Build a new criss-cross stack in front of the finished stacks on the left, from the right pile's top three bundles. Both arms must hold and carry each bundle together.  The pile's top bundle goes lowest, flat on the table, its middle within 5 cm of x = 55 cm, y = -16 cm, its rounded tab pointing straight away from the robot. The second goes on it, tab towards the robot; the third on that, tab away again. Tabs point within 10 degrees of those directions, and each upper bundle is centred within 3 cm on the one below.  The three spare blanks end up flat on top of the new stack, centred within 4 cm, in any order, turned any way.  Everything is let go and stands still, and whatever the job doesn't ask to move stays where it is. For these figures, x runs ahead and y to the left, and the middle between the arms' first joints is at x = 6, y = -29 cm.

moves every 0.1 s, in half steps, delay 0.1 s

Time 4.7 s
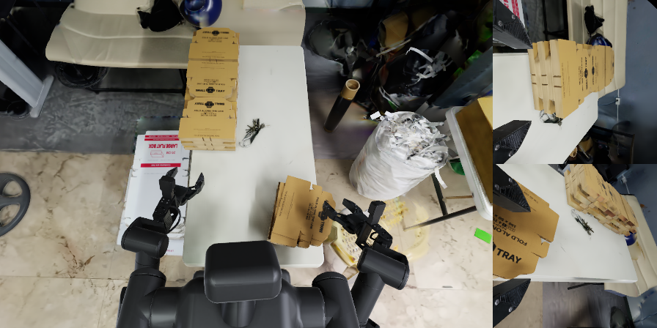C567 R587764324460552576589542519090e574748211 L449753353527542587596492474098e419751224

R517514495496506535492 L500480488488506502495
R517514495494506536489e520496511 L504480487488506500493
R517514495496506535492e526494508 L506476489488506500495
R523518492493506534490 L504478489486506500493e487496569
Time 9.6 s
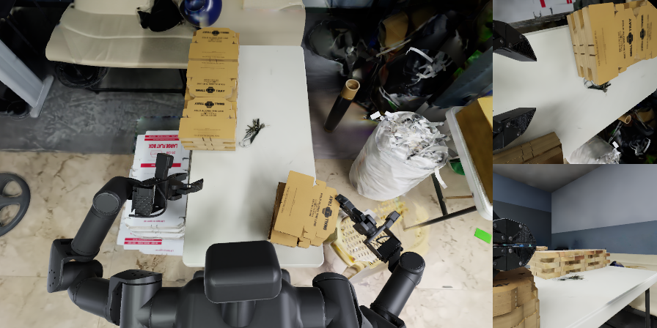C567 R592765328438500578500600500005e596739219 L455742339542574552589477460071e379720255

hold
hold
hold
hold
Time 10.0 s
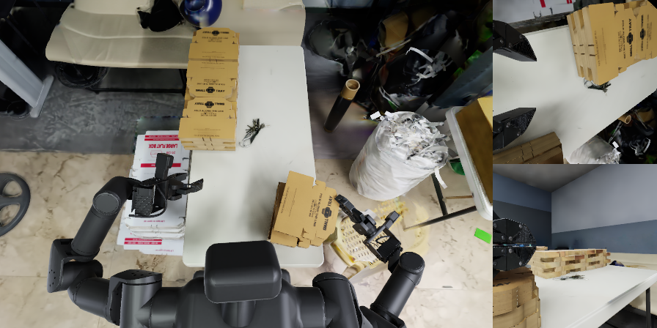C567 R591765328437501578500600500005e595740219 L455742339542574552589477460071e379720255

R479496522500502500497
R457494544500504500497
R461492535
R463492535502504502497e492504491
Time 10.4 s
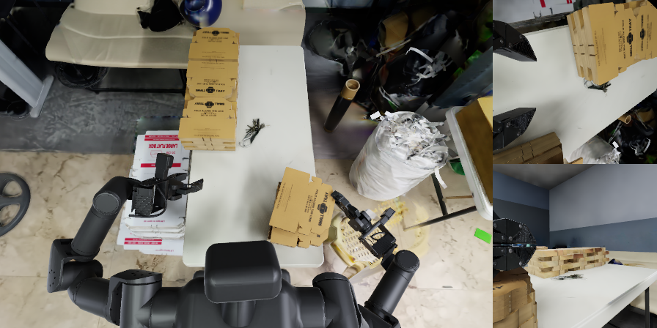C567 R586765333439501579501600499005e592742220 L455742339542574552589477460071e379720255

R457494546500506500497e488506492
R439502545496502499497
R458498529
R461490535502504502497
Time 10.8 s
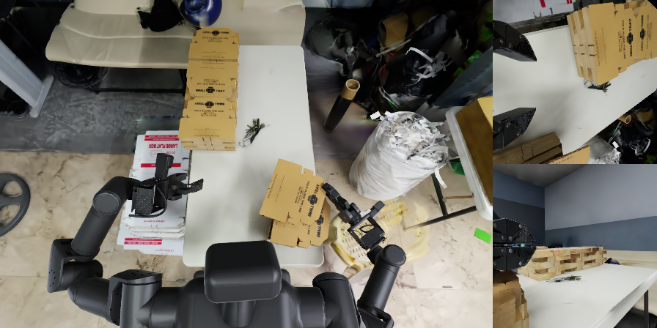C567 R578764341441502581501600498005e588745221 L455742339542574552589477460071e379720255

R455492546500506500497
R440488553500504502497
R461488535
R464490537502504502497e487506508
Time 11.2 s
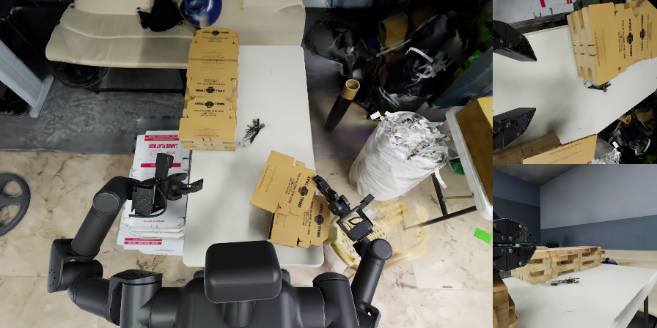C567 R569763349444503583501600497005e582748223 L455742339542574552589477460071e379720255

R457494546500506500497e485508509
R437494549500504500497
R457492534
R459492535500502500497
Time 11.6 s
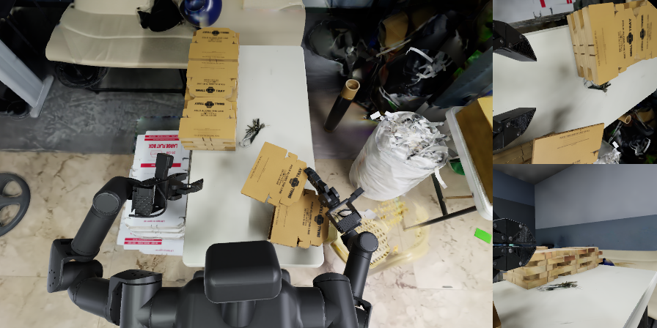C567 R561763358447503585501600497005e578750226 L455742339542574552589477460071e379720255

R457496546498504498497e493504517
R442488552500504502497e491504522
R459494531
R459494533500502500497
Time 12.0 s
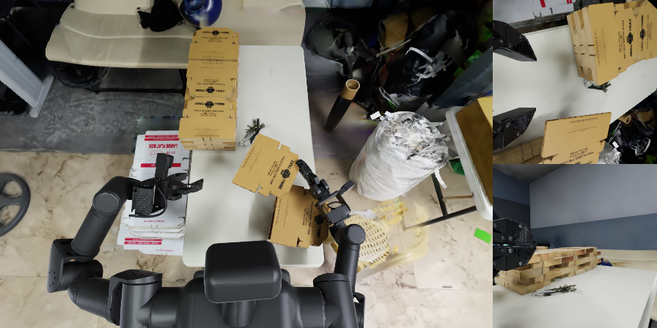C567 R553762366449504586501600496005e575751230 L455742339542574552589477460071e379720255

R455496546500506498497
R440490555e489504532
R459490535502502502497e514496520
R459496533500502500497
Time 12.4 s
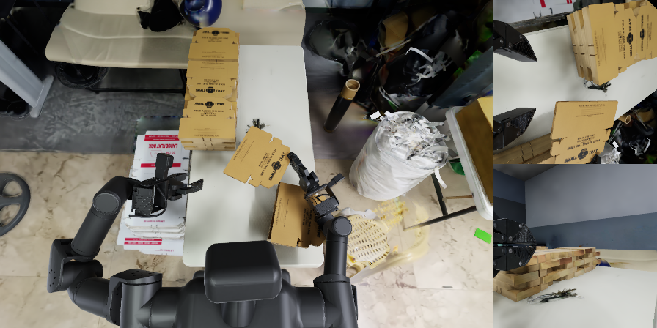C567 R545761374453504588501600496005e571752235 L455742339542574552589477460071e379720255

R450500543498504498497
R440494553500504500497
R462490537e505496528
R462494537500504500497e513494528
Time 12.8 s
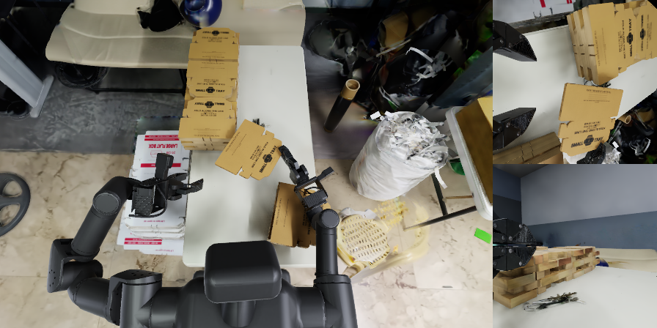C567 R536761382456505589501600495005e569752241 L455742339542574552589477460071e379720255

R455500544
R435496549500502500497
R460494537
R459494535500504500497e498492537
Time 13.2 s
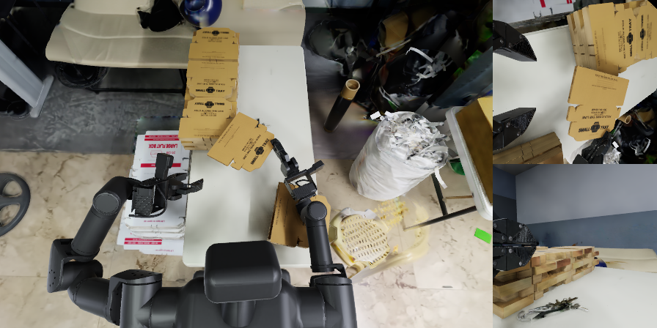C567 R528761390458506590502600494005e567752248 L455742339542574552589477460071e379720255

R457498546498506498497e498490547
R438496551500502498497
R455494536
R460492537500502500497
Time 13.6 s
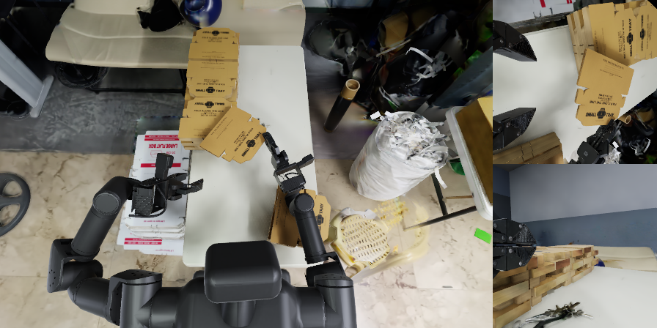C567 R519761398461507592502600493005e564750256 L455742339542574552589477460071e379720255

R457496546500506500497e484484551
R440492555500506500497e478478563
R455494534
R457492536502502500497
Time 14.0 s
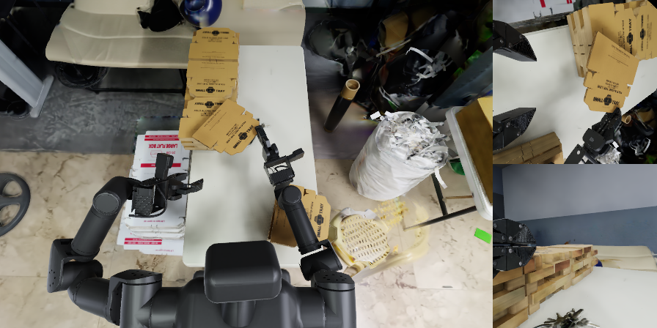C567 R511761407464508593502600492005e559747265 L455742339542574552589477460071e379720255

R457498546500504500497
R445496548500504500497e471468560
R461490535e490472548
R471506523
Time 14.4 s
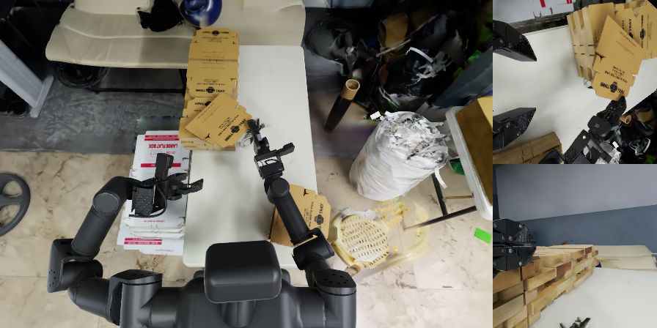C567 R504762414467509594502600492005e554743273 L455742339542574552589477460071e379720255

R483518519
R484524515498502500497
R487510508
R492508503500500500517e511488518
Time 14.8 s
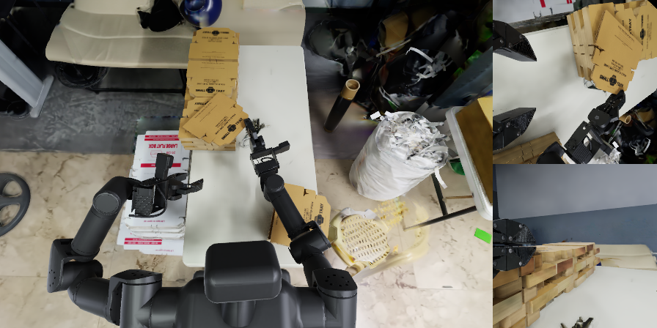C567 R501766417468509594502600491005e552740277 L455742339542574552589477460071e379720255

R498510502502500500517e519486517
R498510502503498495514
R496508503502498498525
R498508502500500500521
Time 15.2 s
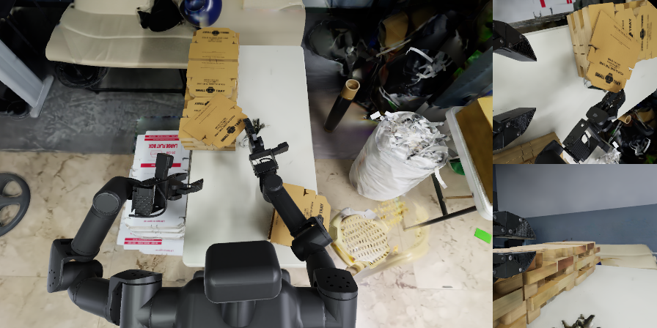C567 R501768417468509594503600492024e553739279 L455742339542574552589477460071e379720255

R498508500500500500516
R496508501500500500506e508490511
R498510500e511488514
hold
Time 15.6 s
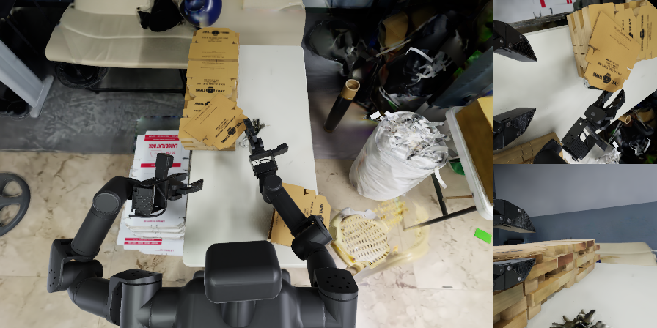C567 R501771417468509594502600491040e554738280 L455742339542574552589477460071e379720255

hold
R500498502
R503498504
R500498502
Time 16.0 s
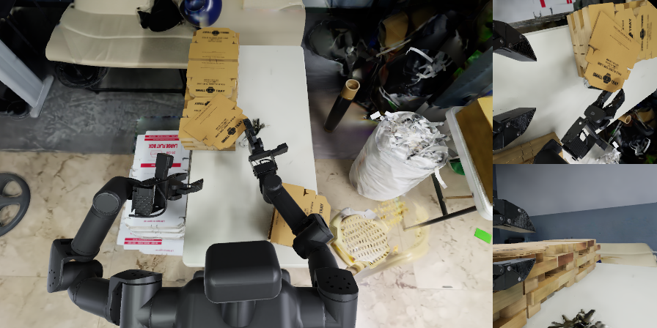C567 R501771417468509594503600491040e555738281 L455742339542574552589477460071e379719256

hold
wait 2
R508498472 L519506495496500501500
R517498444 L536512488494502499500
R530510428498498498500 L546512484496504499500
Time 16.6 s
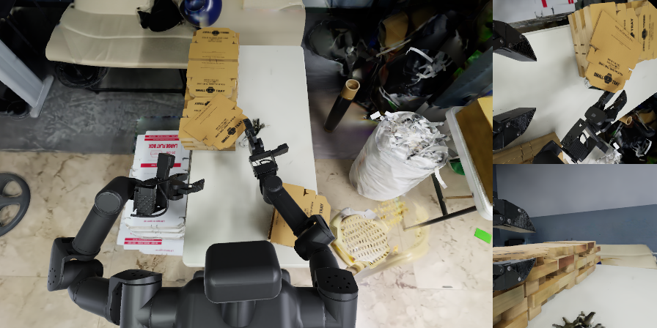C567 R502769413468508594502600492040e559740277 L458744338542576550589476461071e380720257

R534512425497498496500 L544512484496504499500
R535506431497498494500 L544510484
R538504435494494489500 L546512484496504501500
R547502439491490485500 L550512483494504499500
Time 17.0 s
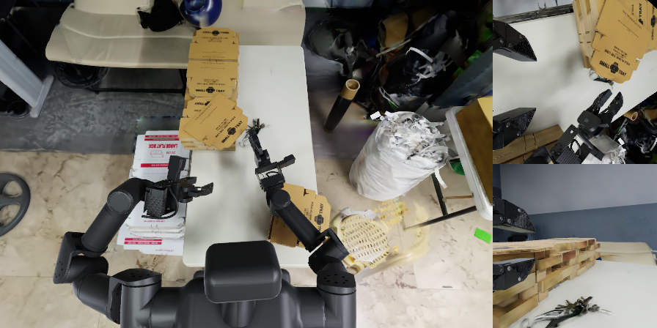C567 R508770399466513593507599489040e572744266 L466746335543577547588475460071e383722260

R553500442491490483500 L550512483494504499500
R551498441491490483506 L548512484494504499500
R549498439491488483506 L550514482494504499500
R549500441491488483505 L550514483496504499500
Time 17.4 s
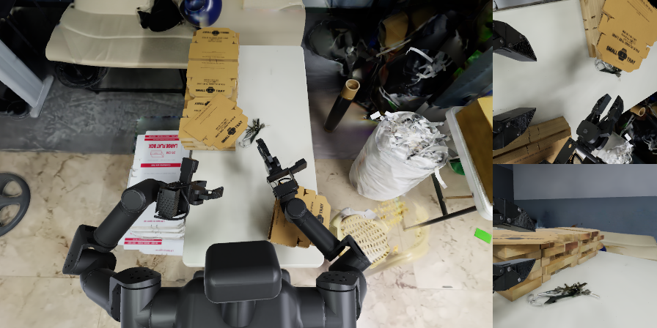C567 R518770387460523589520597484044e587741258 L475749332544579543587473459071e387725265

R551500443491490481505 L550514483496504499500e512500524
R549498443491490481500 L550512483494502501500e511494527
R549498443491490483500 L546514484494504501500
R551498443491490483500 L550514482494504499500
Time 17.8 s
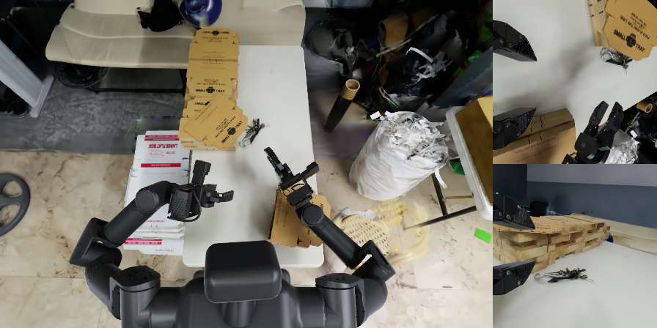C567 R527769376457533584533592480048e601733252 L485752329545580539586471459071e391726269

R551500441491488483500 L546514484496502499500
R549498443491488483500 L548514484496504499500e518498525
R551500443491490481506e551444465 L548514484494504501500e515492530
R551498441491490481506e547440466 L544514486494504503500
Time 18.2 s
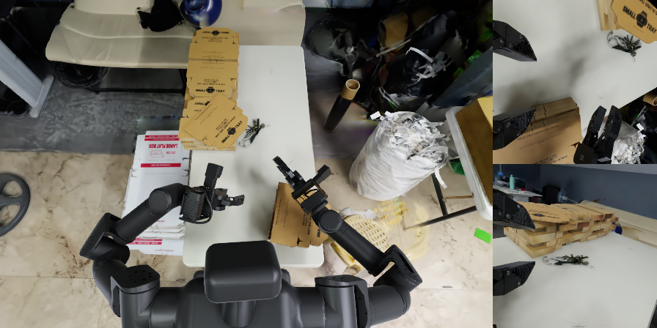C567 R537769365456544578545586477050e613721246 L494755326546582535586470459071e396728273

R549500441491490481505 L548514484496504501500
R551500443491488481505 L548514484494502499500
R551500441491488481500 L548514482494502499500e522496525
R551498443491490481500 L548514484494504499500e519490529
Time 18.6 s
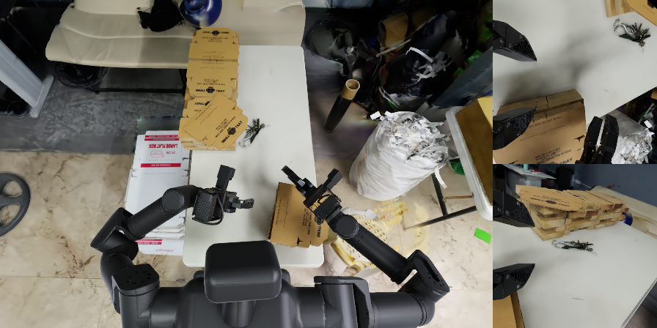C567 R546768353456554572557579476056e622706241 L504758323547583531585467459071e402730277

R549500441491490481500 L544514484
R549500441491488481500 L546514486496504501500
R549502441489488482500 L548516484494504501500
R551502441489488482506 L546514486494502501500e527494526
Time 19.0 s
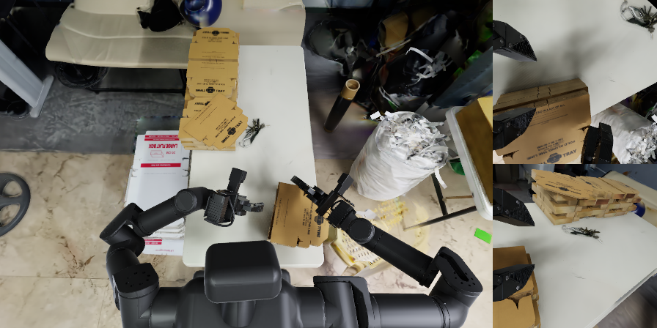C567 R556767342457563565567570476057e627682241 L513761320547584527584466457071e407730281

R551502439491488481506 L548514484494502499500e523488527
R553504438490490479500 L544514484496504501500
R551502441488490480505 L546516484496504501500
R551498443489490482500 L546514484494502501500
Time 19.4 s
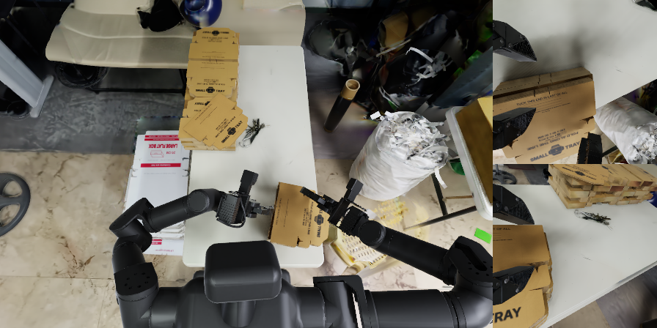C567 R565768330461573557578559477063e624659244 L522764317548585523583465457071e413729286

R551498443491488483500e468414503 L544514484494502501500e530494521
R549498443491490483500 L540512487e524488522
R546500448491490483500 L533512490496502501500
R535500458494492487500 L529510489
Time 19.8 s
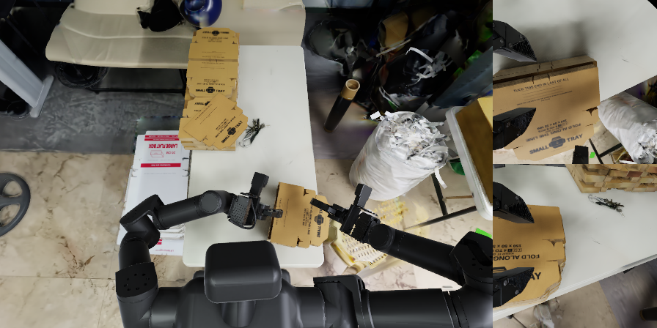C567 R574767319466580549585549480066e619645244 L530766314548585520583463458071e419729289

R531500466494494489500 L523506492498502500500
R518500477497496492500 L515504493e505486515
R515498483497496494500 L512504496498502500500e503482518
R513498484497496494500 L510504498
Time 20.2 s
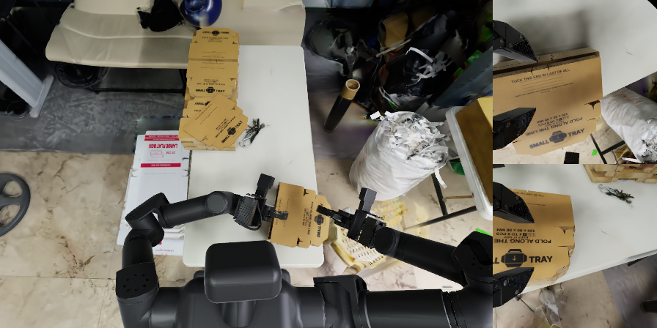C567 R579767314469583546588543481066e616639244 L534767313548586518582462457071e422729290

R516498485497496494500 L512504498
R510500488 L511504494
R511500490499498496500 L510504496e502486512
R511500490 L510504496e500482514
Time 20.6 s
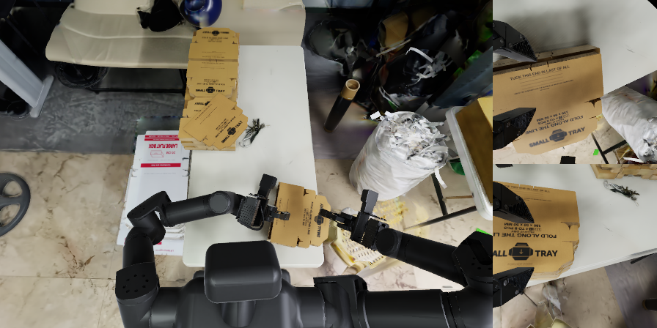C567 R581767311470585544590541482066e614637243 L536768312549586517582462457071e423727292

R509498490499498496500 L506502499498502500500
R509498490497496496500 L506502497
R505498495 L504502499
R504500499 L504500497
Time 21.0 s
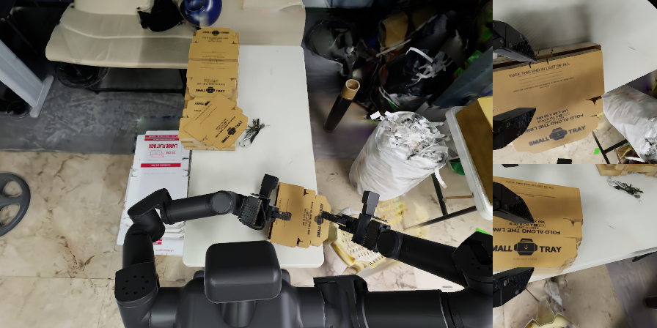C567 R583767309471586542591539483066e613636243 L537769312549586516582462457071e423726293

hold
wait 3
R498520502 L502518498
R494538503 L502538498
R488554502 L503556495
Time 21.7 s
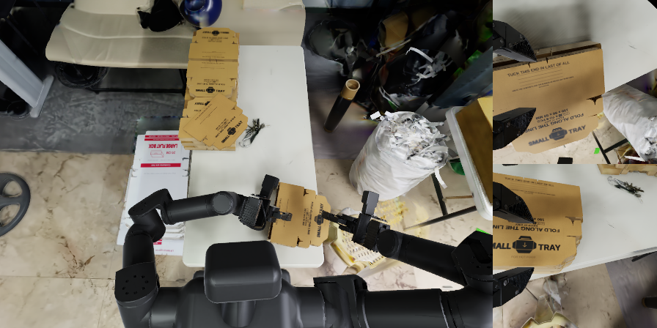C567 R583770310472586543591538484066e615639244 L538772312549586517582462457071e424727293

R486560502 L503562495
R482550501 L509550494
R480536501 L513536492
R476514504 L519514491
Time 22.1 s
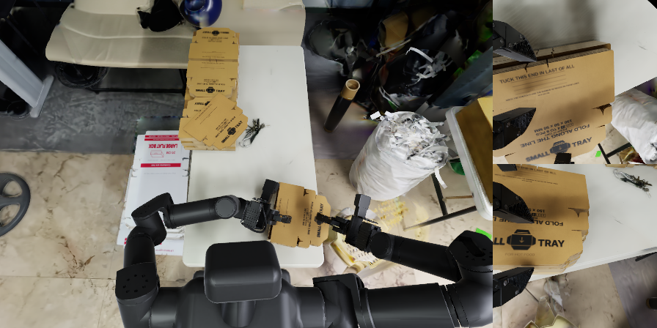C567 R580780310472586542591538484066e620648247 L539781312549586516582462457071e425729291

R472502503503500504500 L520502488500502498500
R466494504503498506500 L524492486499502496500
R456490501502494510500 L529488479497504492500
R452488502502494510500 L533484476496506490500
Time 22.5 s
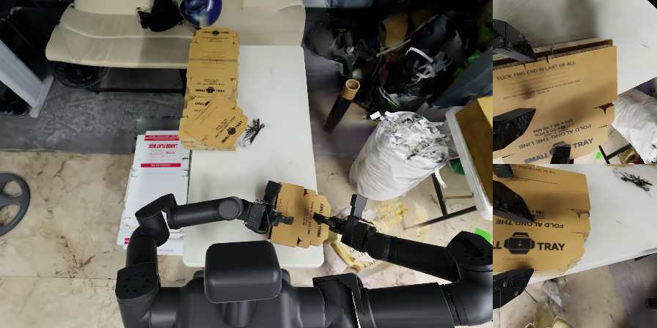C567 R578781311472586543591537483069e621651247 L541782311548586517582463457073e427730291

R446486503504494512500 L534480476496506490500
R448478505504494512500 L533472476496506490500
R450472504504494512500 L533466476498506490495
R450462504504492512509 L533454476498506490495
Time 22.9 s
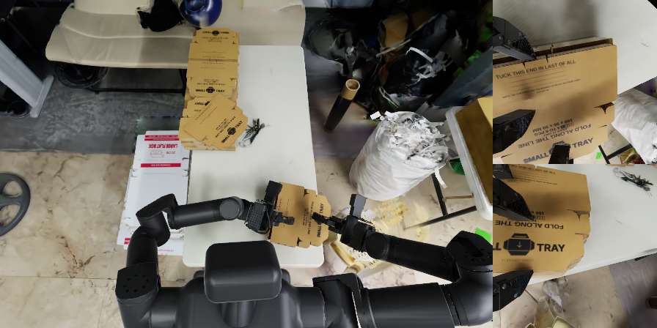C567 R578780311473586543591537483072e621650247 L541782311547586517583463457076e427730291

R452456504504492512500 L533444476498506488505
R454464504504494512500 L535452478498506488500
R454478502504494512500 L533464476496506488500e508492509
R453484500504494512500 L531472477496506490500e508492509
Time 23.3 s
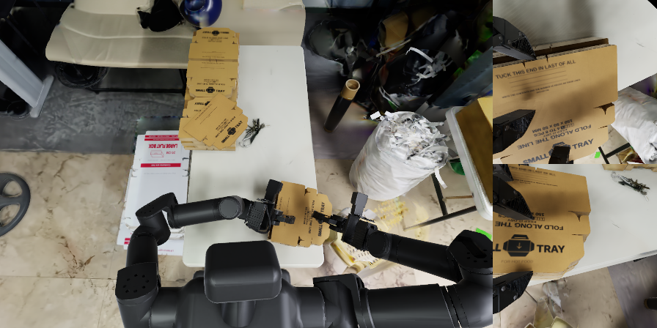C567 R578776311473586543591537483075e620647246 L541778311548586517583463458076e427729292

R454484502504492512500 L531474477498508490500
R454484502502492512500 L530476475498508488500
R454484502502492512500 L530476475496506488500
R454484506504494512500 L530474475496506490500
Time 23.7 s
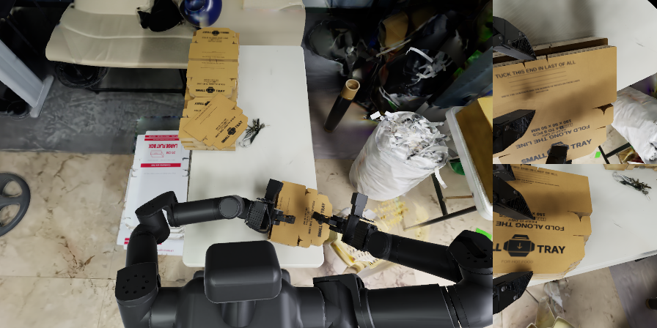C567 R577777311472586542591538483075e620647246 L541778312548586517582463457076e427728292

R455484508506494511500 L530474475496506490500
R455484508506494511500 L530474475498506490500
R454484504504494512500 L530474475498506490500
R452486504502486512500 L530474471498504486500
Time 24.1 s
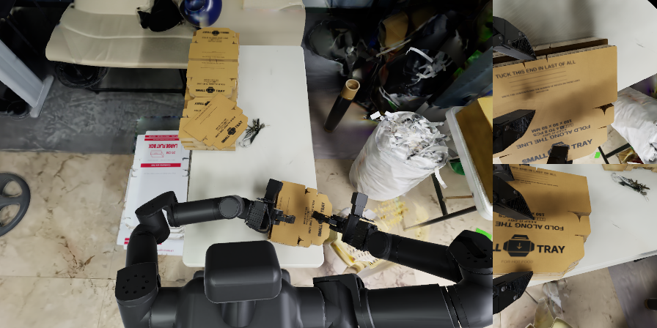C567 R577776311472586543591538483075e619647247 L541778312547586517583463458076e427729292

R451486508502478512500 L527472467495502485500
R448484519504470512500 L524470461495498481500
R449484523504466512500 L524468460496494478500
R447486523504464512500 L525468455496492476500
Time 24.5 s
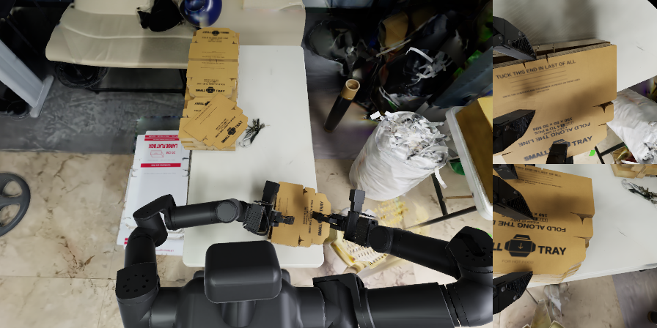C567 R576777313466586537593538497075e619647249 L540778310550584520583459463076e424731288

R447486523502462512500 L525466455496492476500
R445486521502460514500 L525466457496492476500
R442486520500460514500 L528464461498492474500
R441488514498462512500 L529464465500490474500
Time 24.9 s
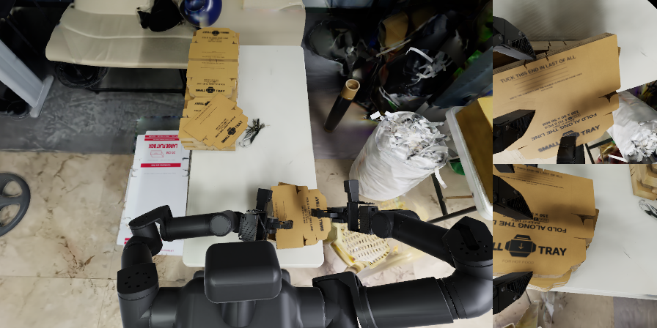C567 R574777318458586527590538521076e619650254 L539777304556580524582451472076e420736281

R439488512498462512500 L529466467500490476500
R438490506498462512500e496522535 L531466466500490476500
R438492504496462513500e492520540 L530464473502490475500
R439496500496466515500 L531468479502490477500
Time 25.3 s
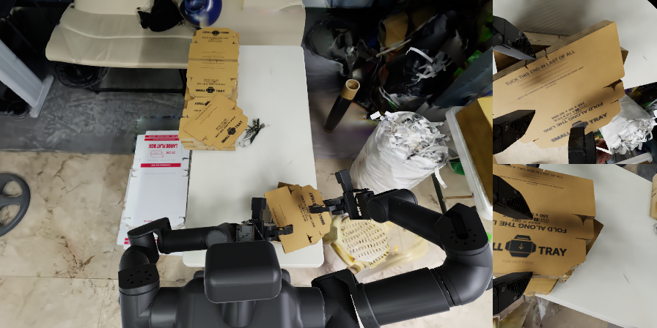C567 R571777323453587516583537542076e617652262 L540776299560574529580443480076e417741273

R442500494494468513500 L530472485503492479500
R449504488494474511500 L527476489505494481500
R453506488494480511500 L524478496505494483500
R465508486493490509500 L518484499504496487500
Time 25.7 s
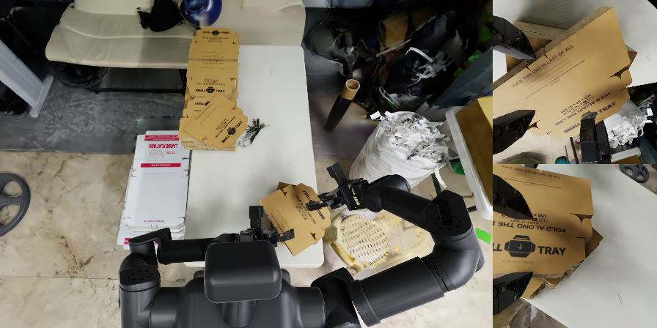C567 R568778326450586509574537556076e615654268 L542778295563571532577438484076e417744268

R476506488495496507500 L512486502503500491500
R484504490497498507500 L505492505503500495500
R489504494499498504500 L503494504
R491504495 L502498502502500498500
